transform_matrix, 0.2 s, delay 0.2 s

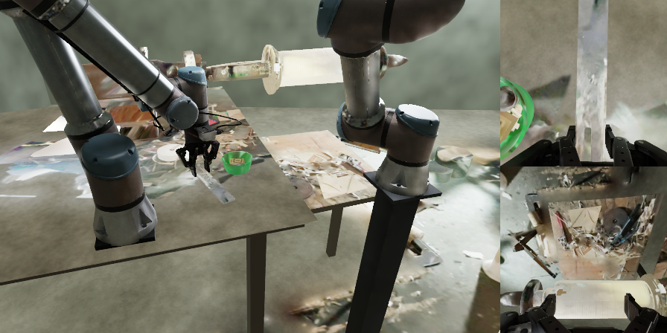R 372 -459 740, 50 -2 -86, 2 100 -1, 88. L 208 185 322, 0 0 -100, -32 95 0, 41. Camera -734 266 876, 84 -22 -50, -25 -97 0
right matrix: -0.863 0.021 0.504 0.372 0.013 1.000 -0.020 -0.459 -0.504 -0.010 -0.863 0.740; gripper: 0.088
left matrix: -0.947 -0.322 -0.004 0.208 -0.322 0.947 -0.001 0.185 0.004 0.000 -1.000 0.322; gripper: 0.041

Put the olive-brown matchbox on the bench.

left matrix: -0.947 -0.322 -0.002 0.208 -0.322 0.947 0.004 0.186 0.001 0.004 -1.000 0.318; gripper: 0.056
